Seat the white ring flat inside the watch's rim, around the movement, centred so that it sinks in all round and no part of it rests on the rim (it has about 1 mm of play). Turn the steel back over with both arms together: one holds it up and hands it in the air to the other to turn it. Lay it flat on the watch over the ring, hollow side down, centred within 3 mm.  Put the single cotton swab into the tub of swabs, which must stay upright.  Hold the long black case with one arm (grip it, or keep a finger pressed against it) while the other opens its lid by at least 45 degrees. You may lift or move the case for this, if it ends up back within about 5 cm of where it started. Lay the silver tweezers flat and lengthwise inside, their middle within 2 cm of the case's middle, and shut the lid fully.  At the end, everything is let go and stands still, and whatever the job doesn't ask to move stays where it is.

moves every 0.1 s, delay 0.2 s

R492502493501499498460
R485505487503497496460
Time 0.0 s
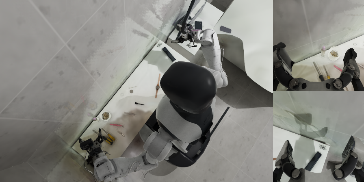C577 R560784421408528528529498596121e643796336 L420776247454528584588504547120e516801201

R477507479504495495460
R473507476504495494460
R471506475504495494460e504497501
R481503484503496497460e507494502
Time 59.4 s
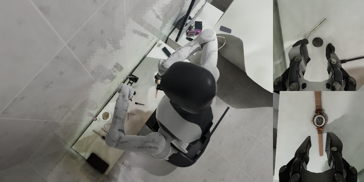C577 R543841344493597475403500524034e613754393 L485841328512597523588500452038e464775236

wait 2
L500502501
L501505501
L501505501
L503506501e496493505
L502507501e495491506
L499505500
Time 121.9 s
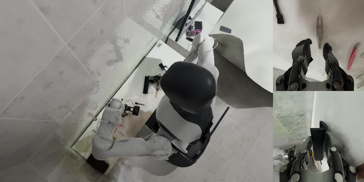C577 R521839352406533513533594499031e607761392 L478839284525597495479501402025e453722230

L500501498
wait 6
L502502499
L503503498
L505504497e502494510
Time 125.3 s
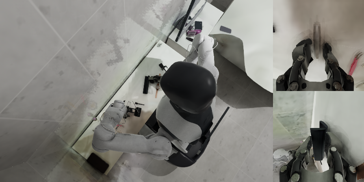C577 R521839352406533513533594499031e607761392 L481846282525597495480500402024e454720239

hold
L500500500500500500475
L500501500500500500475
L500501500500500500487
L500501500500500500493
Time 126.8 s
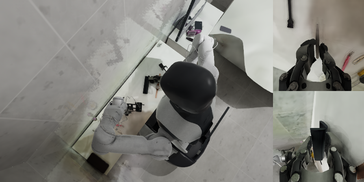C577 R521839352406533513533594499031e607761392 L486834289530595497501496400007e456714239

L508492526497484499493
L510493526497483498493
L509494526497483498493
L509494527497483499493
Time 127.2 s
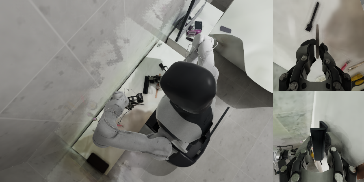C577 R521839352406533513533594499031e607761392 L490832298534594499527490404007e458712247

L509495526497483499493
L509495526497483498493
L509496526497483498493
L509497526497483499493
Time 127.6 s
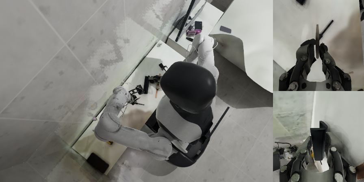C577 R521839352406533513533594499031e607761392 L494830308537593504551483415007e461712254

L510498526497483499493e503506511
L511499526497483498493e501509510
L512500526497483497493
L512500525497483497493
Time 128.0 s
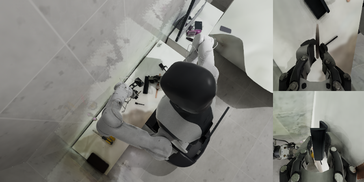C577 R521839352406533513533594499031e607761392 L498829319538592509570478433007e463713259

L511501525497483498493
L511502525497483498493
L512502526497483498493
L511502524497484498493e501515508
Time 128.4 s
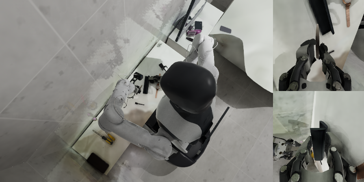C577 R521839352406533513533594499031e607761392 L502829329538591514584472454007e464716264

L508501515498491498493e499512503
L508502513499491498493
L506502515499490499493
L508502514498491498493
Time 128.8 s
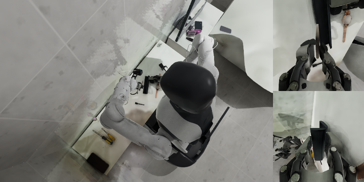C577 R521839352406533513533594499031e607761392 L505830336537591518591469472007e465720267

L505501511499493498493
L504503507500496499493
L505504505500497500493
L506505504499498500493
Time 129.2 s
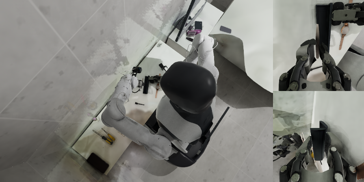C577 R521839352406533513533594499031e607761392 L507831340537591520592467481007e466722269

L505504504499498499493
L504504504500498499493
L504504504500498500493
L504503502
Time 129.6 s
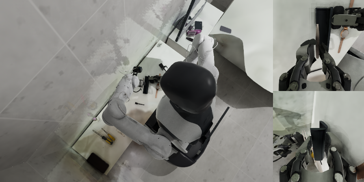C577 R521839352406533513533594499031e607761392 L508833341537591520593466485007e467724271

L502501502e498505499
hold
hold
hold
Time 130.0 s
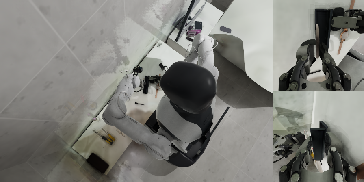C577 R521839352406533513533594499031e607761392 L510834342537591520593466485007e467725271

hold
L500502500
L502504500
L503504500
L503505500
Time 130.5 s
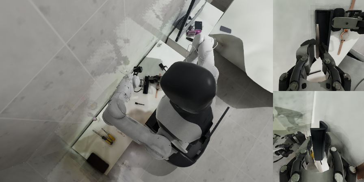C577 R521839352406533513533594499031e607761392 L510834342536591521593466486007e467726271

L504506499
L503506499
L503506498
L503507499
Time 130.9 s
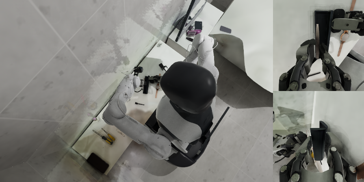C577 R521839352406533513533594499031e607761392 L511836342537591521593466486007e467727272

L503506499
L503506499
L503506499
L503506498
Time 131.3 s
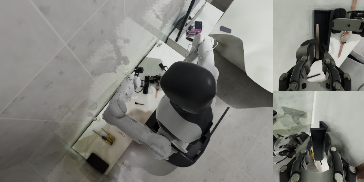C577 R521839352406533513533594499031e607761392 L512838342537591521593466486007e467728272

L503506498
L503507498
L503506499
L503506499
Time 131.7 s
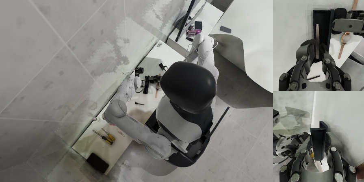C577 R521839352406533513533594499031e607761392 L513840342537591521593466486007e467730273

L503507499
L503506498
L503506498
L503507499
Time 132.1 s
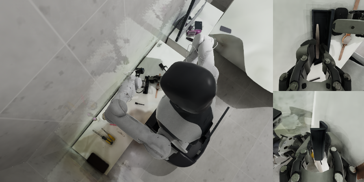C577 R521839352406533513533594499031e607761392 L514841342537591521593466486007e468731273

L503506498e499508499
L502504499e498506498
L502501500
hold
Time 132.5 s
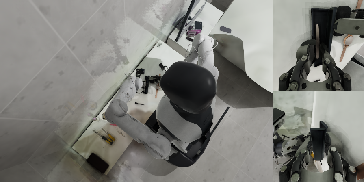C577 R521839352406533513533594499031e607761392 L514843341536591521593466486007e468733274

hold
hold
L499500500500499500514
L498501500500499500506
hold
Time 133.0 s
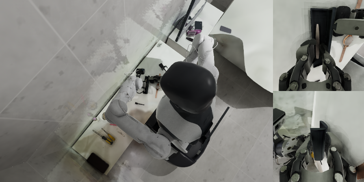C577 R521839352406533513533594499031e607761392 L514843341536591521593466486009e468733273

hold
L498496498
L495491497
L489482495
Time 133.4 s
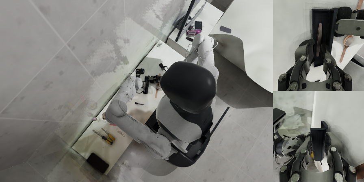C577 R521839352406533513533594499031e607761392 L514843341536591521593466486013e467732272

L486475495
L487475496
L489479496
L495488498e495496491
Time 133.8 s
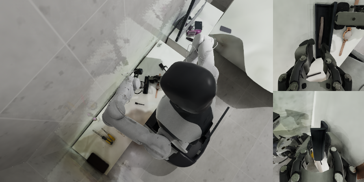C577 R521839352406533513533594499031e607761392 L509836339536591521593466487013e465728269

L498495500e497501495
hold
hold
hold
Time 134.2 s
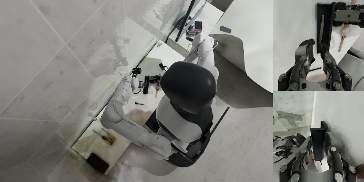C577 R521839352406533513533594499031e607761392 L508833338536591521593466486013e463726266

R499500501499500495490 L495500492
R498501501499500491490 L489500484
R496498502499500489490 L482495476
R496497502499500488490 L480491471
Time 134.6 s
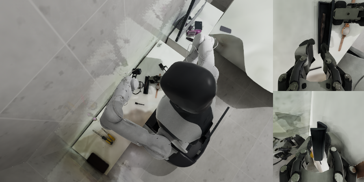C577 R522841351409540513540592498031e608759392 L506833336537591521593466486013e462725263

R495495502499500489490 L481490471
R495495502499500489490 L482491470e488495466
R494496502498500488490 L482492469e488497463
R493495502499500489490 L484492471
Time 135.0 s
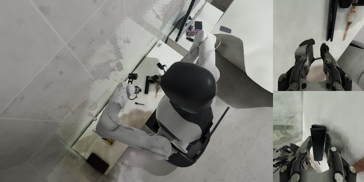C577 R521841351419557512557582496031e608754394 L498829324536591521593466486013e458721252

R493495502499500490490e500492501 L484495470
R493495501499499490490e499494501 L482498469
R494495502499500491490 L483500471
R494495501499500495490 L489500481e497502477
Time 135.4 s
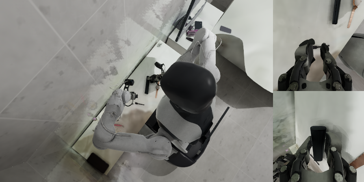C577 R521842352430571510571570494031e607750394 L492827312536591521593466486013e455720239

R494495500499500494490 L492501485e498505481
R495497501499500492490 L493501486
R493496501500499493490 L493502486
R494496502500499495490 L494502488
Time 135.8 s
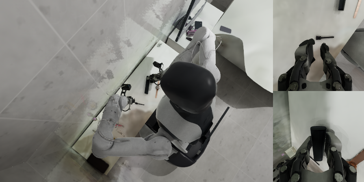C577 R521842352440579509579561492031e605748395 L488828305536591521593466486013e454720231

R494496502500500496490 L495501491
R494498502499500490490 L497501495
R494499502498499484490 L498501498
R493499503498499483490 L499500499
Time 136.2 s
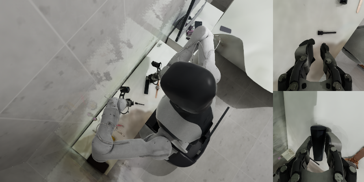C577 R520842351450586507586551491031e600746395 L486828301536591521593466486013e454720227

R494500503499500483490e473495498
R494500503499500482490e471497497
R494501502498500482490
R494502500497500482490
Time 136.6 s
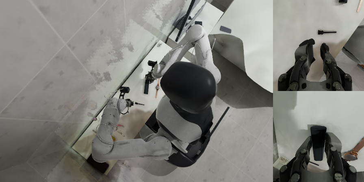C577 R519843352475597504596525490031e589743394 L486828301536591521593466486013e454720227

R495502501498500482490
R496503502499500485490
R497503502499500488490
R498502502500500494490
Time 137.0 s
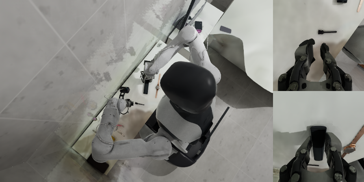C577 R518843352500600500599500490030e577742392 L486828301536591521593466486013e454720227

R499502502
R501502502
R501502502
R501502502
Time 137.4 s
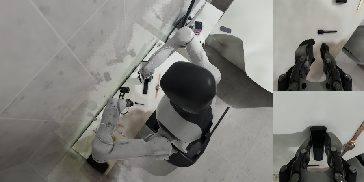C577 R518843352505600499599495490030e573741390 L486828301536591521593466486013e454720227

R501502502
R501502502
R501502502
R501502502501500503521
R502502503501500506521
R503502495503500503516
R502502488505500499500
R501502480507499498500
